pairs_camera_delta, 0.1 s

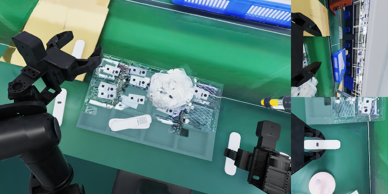R 321 207 650, 4 11 99, 96 28 -7, 36. L -165 -172 525, 45 -74 50, 88 45 -14, 94. Camera 692, 1 -27 -96

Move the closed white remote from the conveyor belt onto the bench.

R: position x=+0 y=-4 z=-13 grip=-8
